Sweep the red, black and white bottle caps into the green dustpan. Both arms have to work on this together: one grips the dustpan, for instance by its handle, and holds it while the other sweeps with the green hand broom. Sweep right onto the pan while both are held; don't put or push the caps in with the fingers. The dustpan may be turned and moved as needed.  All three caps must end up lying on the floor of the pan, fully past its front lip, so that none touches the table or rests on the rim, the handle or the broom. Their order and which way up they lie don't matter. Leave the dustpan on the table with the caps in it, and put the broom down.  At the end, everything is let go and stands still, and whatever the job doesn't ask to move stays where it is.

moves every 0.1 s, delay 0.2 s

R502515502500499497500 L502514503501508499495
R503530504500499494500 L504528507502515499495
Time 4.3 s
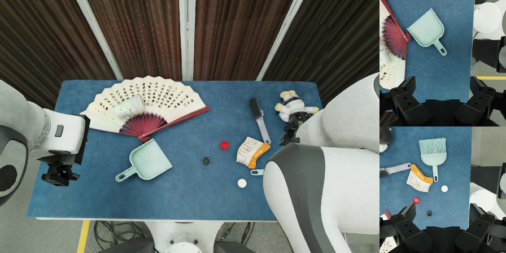C569 R557633282500600501497501400085e551549163 L432634285501600500497500400085e427549167

R503531504500499494500 L504530506502515499500
R504541505499499492493 L506540506502518498495
R506546506499500491493 L507544508502522498495
R507539505500500492495 L505537506502518498500
R507543505499500491500 L505540507502520498495
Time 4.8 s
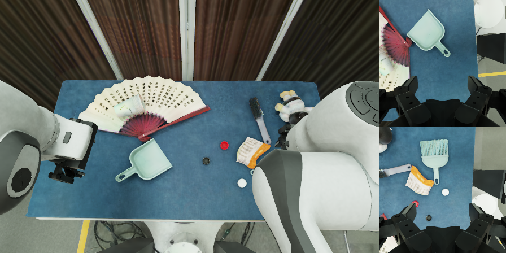C569 R557640283505600502499502400080e551548166 L433641288503600503482503402077e426548170

R508546506500500490500 L505542508502522499495
R507538505500500492500 L504535506502518499500
R507542505500500492492 L505539506502520499495
R508545505500500491492 L505543508502522499495
R507538505500500492495 L504536506502519499500
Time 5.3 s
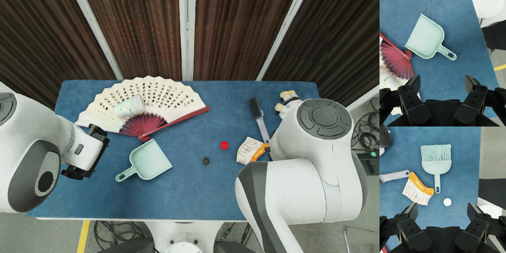C569 R559654285514599502501501400077e549545174 L435654291506600505459507409069e423545178

R506543504499500492500 L505540507502520499500
R506546506499500492500 L506543508502522499500
R505539505500500493500 L505536506502518499500
R505543505500500493493 L506540507501519498491
R505547506500500493493 L507543508502521498491
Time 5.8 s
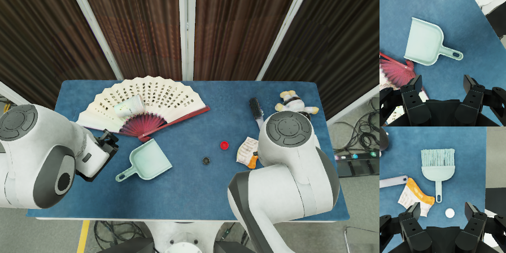C569 R561667287525597502502501400070e548543186 L437666294508599507438511422065e422543190

R504539504500500494495 L506536507501517498494
R502542504499500495500 L506539506501518498495
R501540505499500495500 L506538507502518498495
R501538507500500495500 L505536508502517498500
R499530508 L502528506501512500500
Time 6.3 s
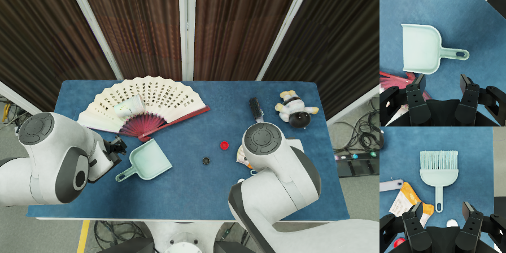C569 R563680288534594502504501400063e548542201 L439678296512599507422514439053e423542204

R499527508500501499492 L501524507501511501495
R499524508500501499492 L501520508501510500495
R499522507500501498495 L502519508501509500500
R499521506 L501518507501508500500
R499519505 L500517506501507500500
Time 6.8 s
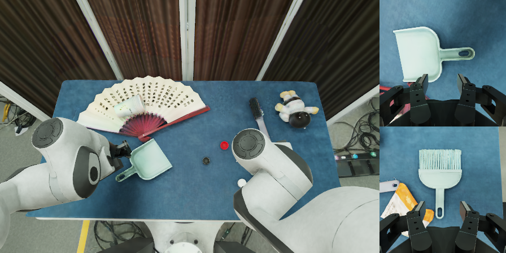C569 R564688289539592502505500400055e551543212 L440687297515599507414516452047e427543215

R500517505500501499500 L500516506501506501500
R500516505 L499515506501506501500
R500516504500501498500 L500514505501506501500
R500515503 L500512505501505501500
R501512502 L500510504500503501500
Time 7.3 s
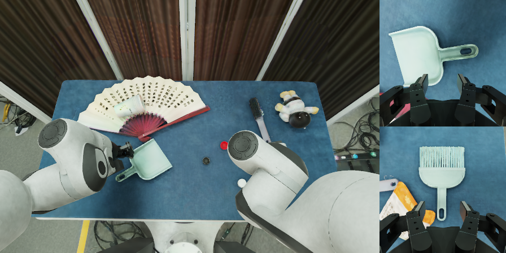C569 R564693290541591503505500400055e553544219 L441691299516598507410518459047e430544221

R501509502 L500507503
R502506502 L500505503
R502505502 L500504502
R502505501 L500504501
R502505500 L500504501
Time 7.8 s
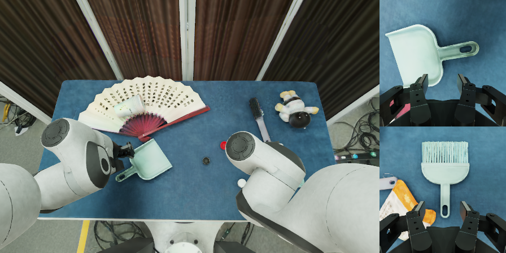C569 R563695291541591503505500400055e555545222 L441693300516598506409517462047e432544224

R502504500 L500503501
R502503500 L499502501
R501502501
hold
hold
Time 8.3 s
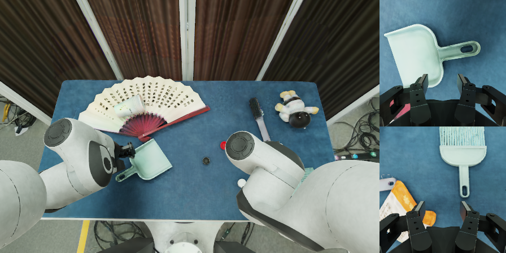C569 R564696291542591502504500400055e555546224 L441694300516599506409517462047e433545225

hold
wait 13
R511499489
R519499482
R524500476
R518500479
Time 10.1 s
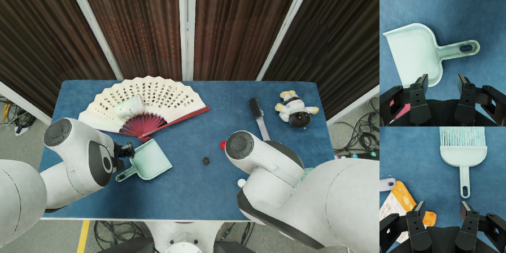C569 R565696290543590502504500400055e556546224 L441694300516599506409517462047e433545225

R513500482
R510499484502499503500
R508499485502499503500
R507500486502499503500
R506500488502499503500
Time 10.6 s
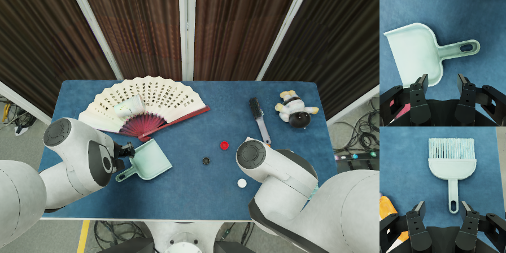C569 R572697285545589500504498400055e556545221 L441694300516599506409517462047e433545225

R504500490502499503500
R503500490502500503500
R503500490502500504500
R502500491501500504500
R501500493501500503500
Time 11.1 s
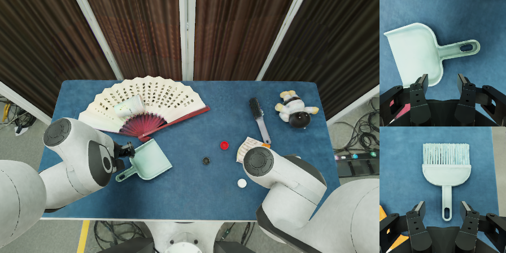C569 R576697281545589501505499400055e557544219 L441694300516599506409517462047e433545225

R498500495501499503500
R497500496501499503500
R497500497501499503500
R497500497501499503500
R497500497501499503500
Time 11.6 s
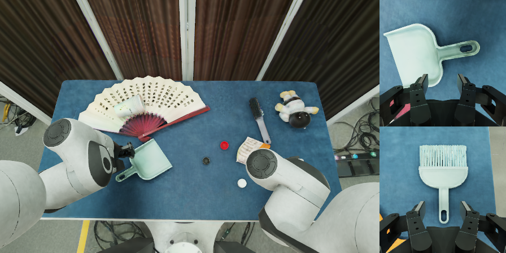C569 R578697279545590501504499400055e557544218 L441694300516599506409517462047e433545225

R498500498
hold
hold
hold
hold
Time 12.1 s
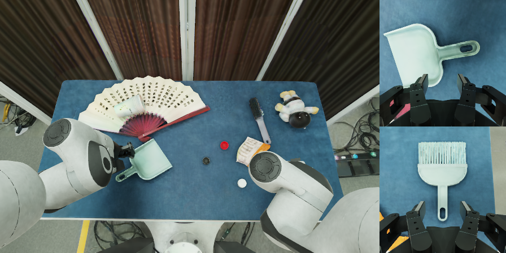C569 R577697279542591502504500400055e557544216 L441694300516599506409517462047e433545225

hold
R505510501 L502510500
R510519501 L505520501
R514528501500501500492 L506530502500501500491
R515536502500502501492 L506538504500501502491
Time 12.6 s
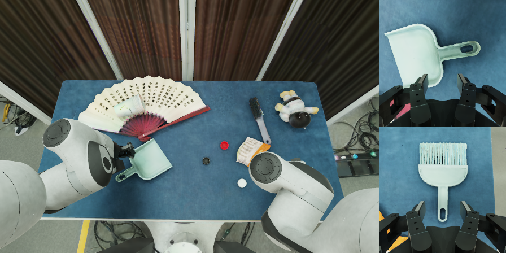C569 R578697279543590503506500400055e557544217 L441694300517598507410518461047e434545226

R512535505499502502494 L503537507500501503495
R508532507499503502500 L500534510499501503500
R504523509500503502500 L497525511499501503500
R501516510 L495517511
R500511509 L495511511
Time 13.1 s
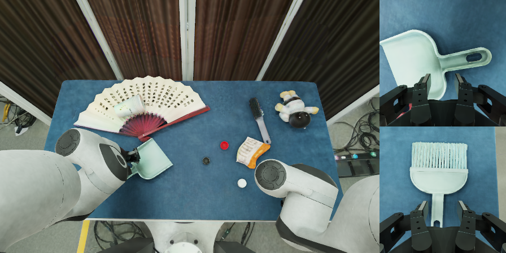C569 R583704276543590503508500400047e563547225 L445702298518598507410519461038e440548232

R500508508 L496508510
R500507508 L496507509
R500507507 L497507508
R500507506500502500460 L497507506500501501462
R500506504500501500460 L498506504500501501462
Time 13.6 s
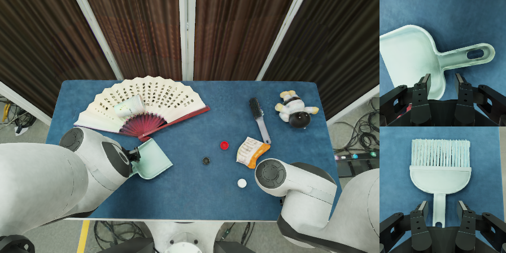C569 R583706278542591503507500400047e565548228 L444705299517598507409518462038e442550236

R500504502500501500460 L499503502500500501466
R500501501500500499466 L500501501500500500476
R501499500500500499476 L500499500500500500486
R500498500500500499480 L500498499500500500495
R500498500500500499480 L500498499500500500495
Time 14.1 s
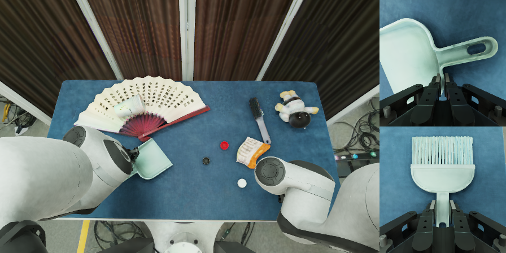C569 R583708279542591502505500400020e566549230 L443707301516599507409517462005e442551238

R500498500500500499480 L500498499500500500495
R500498500 L500498499
R500498500 L500498499
R500498500 L500498499
R500498500 L500498499
R501478500499499503490 L503488499
R502458500499498506490 L505478498500502500495
R505447500499496513490 L511470496500503500495
R508442496500494518490 L517465493500504499495
R510445491500493521490 L527470488499505498495
R509448489501492524490e475485424 L533477483498507498495
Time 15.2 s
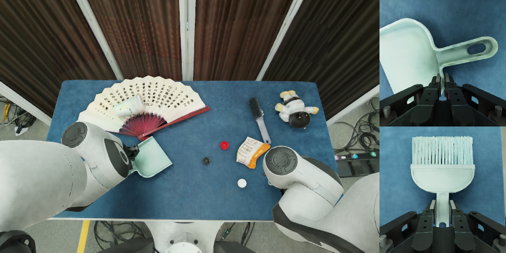C569 R583701281534594499505497400020e563546223 L444703303514599507407515466005e441550236

R507450489501491526490e483490428 L536486481497509499495
R504449491502490528490e491494432 L537493481497510500495
R499460491499470522490e497496444 L537497483497510501495
R494471493499451516490e502498456 L537498484497510501495
R491482496500437510490 L537499485497510501495
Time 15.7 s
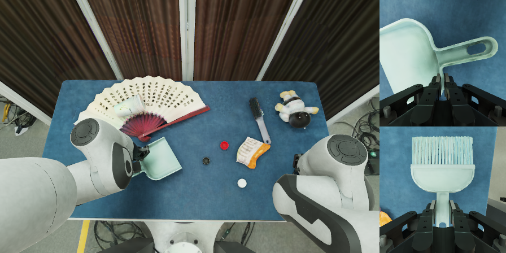C569 R589687280511599498511497401020e557542206 L455696300514599506404515477005e439546228

R490491497500431506490 L537499486497510501495
R490495497500429504490 L537498487498510502495
R492497497500429503490 L537498489498510502495
R494496496500429502490 L538499490498510502495
R496496496500429502490 L537499490497510502495
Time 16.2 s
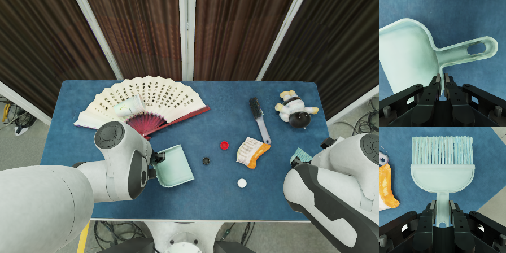C569 R588682280501600499577499436020e559542198 L468696297512599503401513492005e442546226

R496495496500429502490 L537501490497510502495
R496495497500429502490 L536502491497510503495
R496494497500429501490 L536503492497510503495
R496494498500429502490 L536504492497510503495
R495494498500429502490 L536505492497510503495
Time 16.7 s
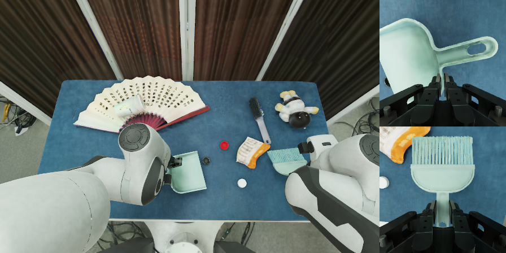C569 R588682279501600499598499520020e562542197 L481695294511599502401511506005e445546225

R495495498500429502490 L536505492497510504495
R499499490501443502490 L535505492497510504495
R502503483501456503490 L536505493497510504495
R500503483501473503490 L525505495497507504495
R498504481501479503490 L523507496498506504495
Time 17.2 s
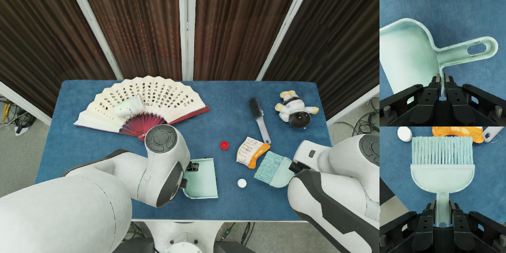C569 R589682279502600499553500585020e565542195 L494694291510600500403509521005e449547226

R496504482502481503490 L520509496498506504495
R496505483502482503490 L520509495498506503495
R495503487503487504490 L515508495497504503495
R495503489503489503490 L513509496498503503495
R495502490504490503490 L511509497498503503495
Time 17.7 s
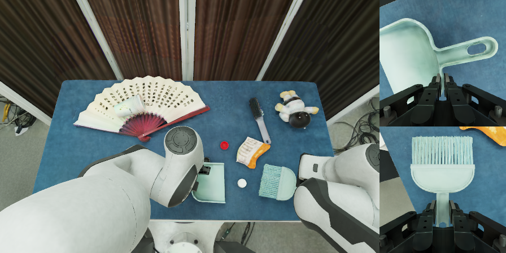C569 R592684274502600497532502595020e566543193 L502695290508600499405508530005e452549227

R495503491504490503490e509503482 L510509497498503503495
R495503491504490503490 L511510497498502503495
R494503492504490503490 L511510497498502503495
R492502493504490503490 L511510497498503503495
R491502494504491503490 L509509497498502503495
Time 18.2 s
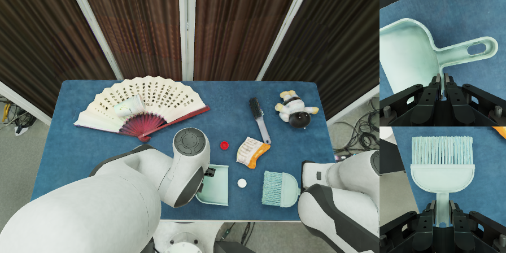C569 R594686270501600496523503597020e568543192 L505697289507600498406507534005e455550228

R490501497504493503490 L507507498498501502495
R490501498504495503490 L504505498
R490500500504496503490 L503504498
R490500500504496503490 L502504498
R489500500504496503490 L502504498
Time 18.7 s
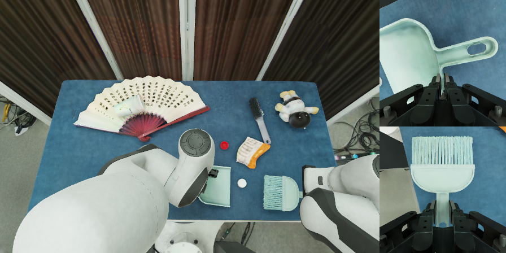C569 R594686268501600496517504599020e568543190 L508699289506600498407506536005e457551230

R489500500504496503490 L502503498
R490500500504497503490 L502502499
R493499500503498502490
R496499500
hold
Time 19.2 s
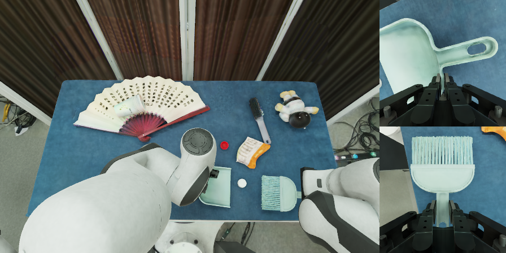C569 R593687268499600499514502599020e569543189 L508700288505600497407506536005e458552230

hold
R502500500
R502501500
R502501500
R502501500
R502501500
R502501500
R502501500
R502501500
R502501500
R502501500
R502501500
R502500500
R502500500
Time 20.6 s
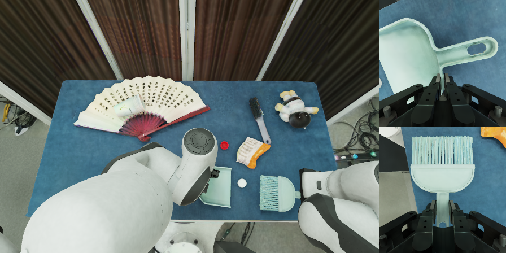C569 R591686268498600500513500599020e570544187 L509700288505600496407506536005e458552230

R502499501
R502499501
hold
hold
hold
hold
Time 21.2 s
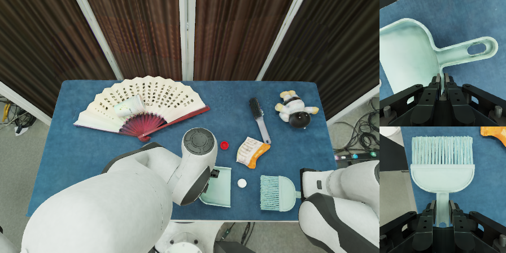C569 R592686268498600500513500599020e569544188 L509700288505600496407506535005e458552230

hold
R497505500 L501505501500504501495
R494510500500501499490 L502510502499507501495
R491515501500501498490 L502518502499506501495
R487519501 L502525503499505500495
R484520501499501498490 L503523504500504500495
R483521501499501498490 L505518505500503499495
R475515502 L507513506501502498495
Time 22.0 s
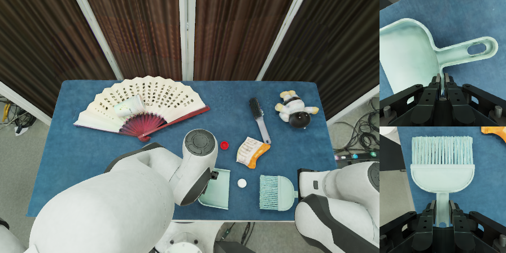C569 R591689268500600501514499599020e569543193 L508702287503600495408504539005e459553231

R468510503 L506511506
R461506504 L506511505
R458503504 L506511505
R457502503 L505511505
R457501503 L504510504
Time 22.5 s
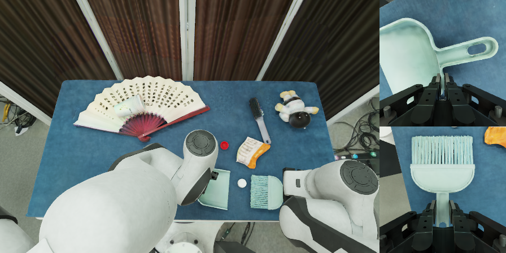C569 R583694270503600500514500599020e567543200 L508703288503600496409504541005e460554232

R457498502 L503509503
R459496502 L502509502
R462494501 L502509502
R468494500 L503509501
R471494498 L503509501
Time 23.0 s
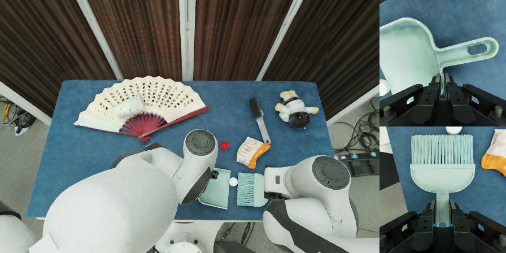C569 R572694272504600500513500599020e565542202 L508704289503600496409505541005e460554233

R475494497 L503509501
R477494497 L503509501
R478495496 L503509501
R477495496 L503508500
R474494497e507501488 L503508500
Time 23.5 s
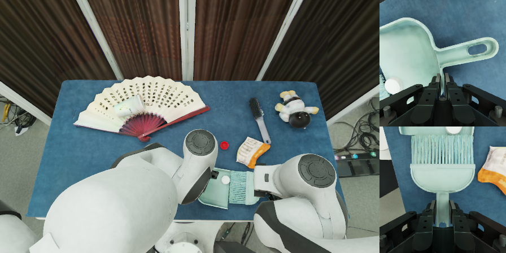C569 R566693273504600500514499599020e564542201 L508704289503600496409505541005e460554233

R472494497e507501488 L503508500
R471494497 L504508500
R474494498 L505508499
R476495497500497501490 L506508498
R478495497500496501490 L507508497
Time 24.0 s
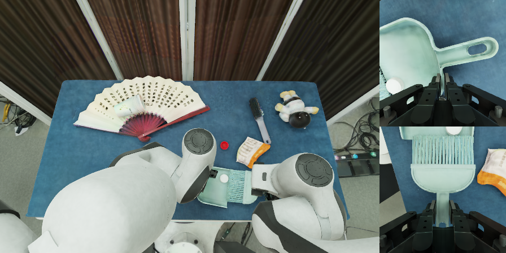C569 R564693273503600500517499599020e564542201 L508704290503600496409505540005e460554233

R478496497500496501490 L507508497
R479496497500496502490 L507508497
R479496496500496502490 L508508497
R479496496500496502490 L508508497
R479496496500496502490 L508508497
R479496496500497502490 L508508497
R479496496500497502490 L508508497
R479496496500497502490 L508508497
R479496496500497502490 L508508497
R479496496500497502490 L508508497
R479496496500497502490 L508508497
R479496496500497502490 L508508497
R479496496500497502490 L508508497
R493497492500497502490 L508508497
R506498487500497502490 L508508497
R514497486500497502490 L508508497
R520497485500497502490 L507508497
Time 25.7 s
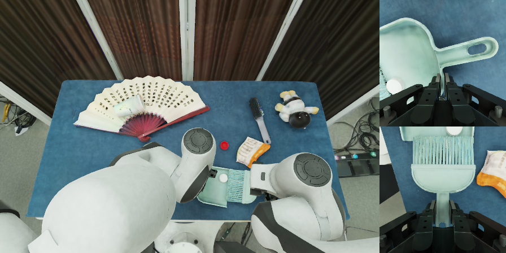C569 R563693273504600500517499599020e565542201 L507704290503600496409505540005e460554233

R515496488 L505508497
R506495491 L503508497
R499496493 L503508497
R496496493 L503508497
R487497494 L503508497
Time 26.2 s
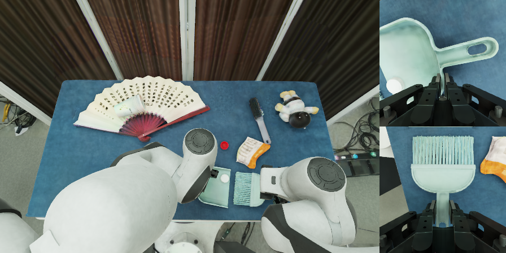C569 R570693271504600500515499599020e566542199 L508704290504600496409505541005e460554233

R480497495 L503508497
R476497497 L503508497
R476497498 L503508497
R477497499 L503508497
R479497499 L503508497
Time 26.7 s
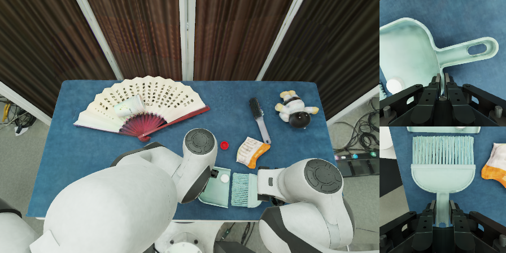C569 R567692271503600501513499599020e566542198 L508704290504600496409505541005e460554233

R481497499 L503508497
R481497498499502501490 L503508497
R482497498499502501490 L503508497
R482497498499502502490e506501495 L503508497
R484497498498503502490e507501495 L503508497
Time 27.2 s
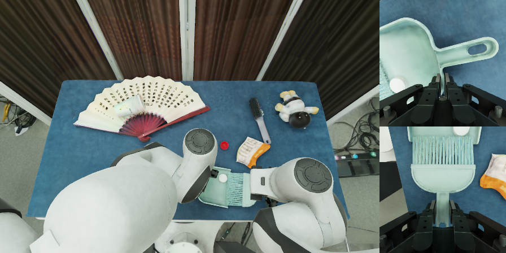C569 R562692272503600501512498599020e566542198 L508704290504600496409505541005e460554233

R487497497498503502490 L503508497
R491497497 L503508497
R494497498 L503508497
R495497498 L503508497
R495497498 L503508497
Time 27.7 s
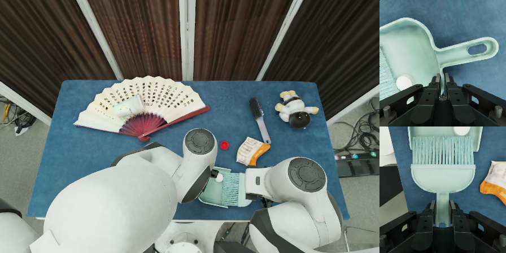C569 R559692272503600501512499599020e566542198 L509704290504600496409505541005e460554233

R495497499 L503508497
R496497500 L503508497
R498498500 L503508497
L503508497
L503508497
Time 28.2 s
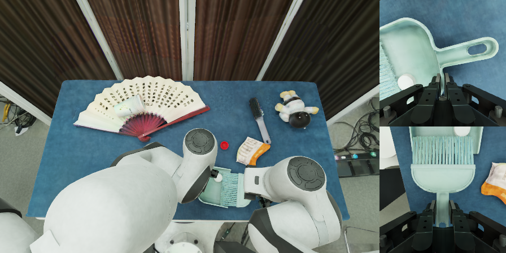C569 R557691271502600500514500599020e567543197 L509704290504600496409505541005e460555233

L503508497
L503508497
L503508497
L503508497
L503508497
L503508497
L503508497
L503508497
L503508497
L503508497
L503508497
L503508497
L503508497
L503508497
L503508497
R512491502500499499490 L503508497
R523480503500499498490 L503508497
R526477503 L503508497
R520473514501498495490 L497495502
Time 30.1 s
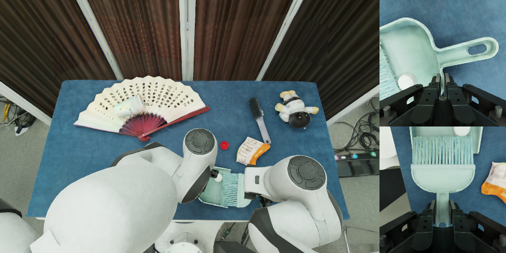C569 R558691271502600499515501599020e568543195 L509704290504600496409505541005e460554233

R511473523501497491490 L492482506499499500495
R505476528501496489490 L489473509
R500480534500497486490 L477472518499497500495
R497484537500498484490 L467475524499496500495
R495489537499498484490 L462481526499497500495
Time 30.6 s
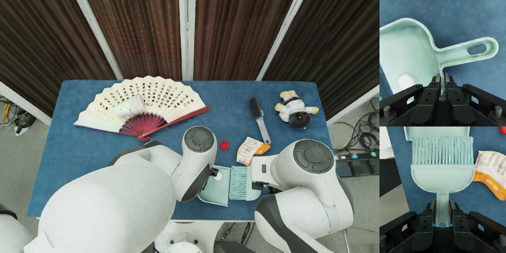C569 R564682277509600498513500599020e568543192 L508702291504600497408505540005e459554233

R494492538498498483490 L459486527499497501495
R494495539498498483490 L459489527499497501495
R495496538498498483490 L463491525498497501495
R495497538498499483490 L463491526498497500495
R495498536498499483490 L464492526498497500495
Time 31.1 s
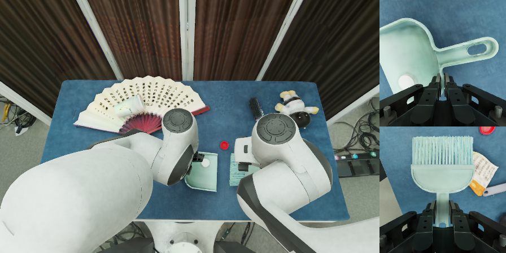C569 R561677289526596498511499599020e561542201 L495698302504600497406505534005e454552234

R495499534499499484490 L466493525499497500495
R497500527500499488490 L476495518
R498501523500499489490 L481499514498498500495
R500500519500499490490 L485503512
R500499517500500491490 L486505511
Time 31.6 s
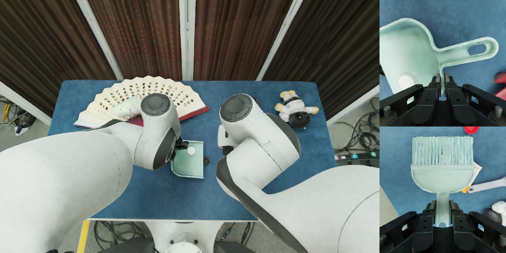C569 R557676300541591496509500600020e553543213 L483697312504600498404505529005e450553237

R500499515500500492490 L487505511498499500495
R500499513500500493490 L488504510
R501499512501499494490 L490503509
R501499511501499494490 L491502508
R501499510501499494490 L492501507498499499495
